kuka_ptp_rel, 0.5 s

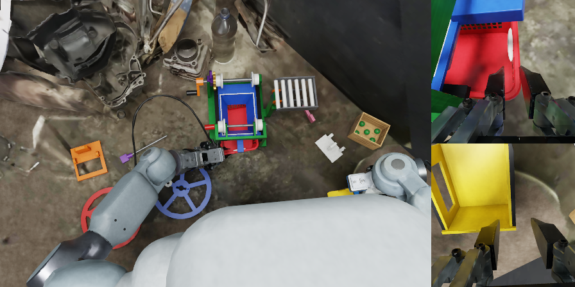R joints -99 39 26 113 -57 -24 -70, 169 -436 134, 1 -26 -97, 100 3 0, 34. L joints 62 -62 12 -79 16 -2 35, 322 -14 59, 21 -70 -69, -97 -9 -21, 16. Camera 104 48 1194, 22 -2 -98, -9 -100 0

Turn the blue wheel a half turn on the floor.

R: GRIP(35.0)
L: PTP_REL {A1 1.30, A2 8.08, A3 0.03, A4 -9.71, A5 2.10, A6 2.57, A7 4.87}
L: GRIP(15.6)
